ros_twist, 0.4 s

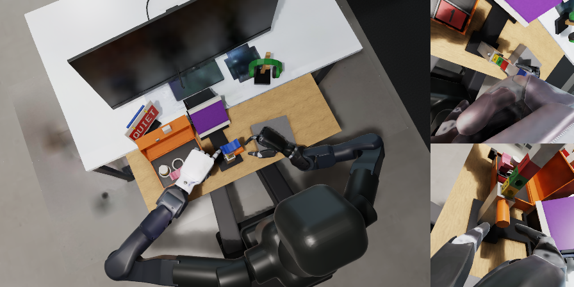R 348 -53 105, 23 87 -44, 87 2 50, 32, tips 16 91 171, 17 140 186, 0 92 117, -19 97 120, -36 104 117. L 336 100 270, 9 -52 -85, 51 -71 49, 81, tips -7 74 167, -6 167 175, 10 97 113, 24 100 112, 41 104 109. Camera 177 167 1456, 18 -8 -98, -44 -90 0

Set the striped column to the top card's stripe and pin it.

right_twist: {linear: {x: 0.000, y: 0.000, z: 0.000}, angular: {x: 0.00, y: 0.00, z: 0.00}}
right_gripper: {position: 0.039}
right_thumb: {thumb_x: 0.000, thumb_y: 0.000, thumb_z: 0.000}
right_index: {index_x: 0.000, index_y: 0.000, index_z: 0.000}
right_middle: {middle_x: 0.000, middle_y: 0.000, middle_z: 0.000}
right_ring: {ring_x: 0.000, ring_y: 0.000, ring_z: 0.000}
right_little: {little_x: 0.000, little_y: 0.000, little_z: 0.000}
left_twist: {linear: {x: 0.008, y: 0.007, z: -0.014}, angular: {x: -0.49, y: 0.48, z: 0.21}}
left_gripper: {position: 0.086}
left_thumb: {thumb_x: 0.000, thumb_y: 0.000, thumb_z: 0.000}
left_index: {index_x: 0.000, index_y: 0.000, index_z: 0.000}
left_middle: {middle_x: 0.000, middle_y: 0.000, middle_z: 0.000}
left_ring: {ring_x: 0.000, ring_y: 0.000, ring_z: 0.000}
left_little: {little_x: 0.000, little_y: 0.000, little_z: 0.000}
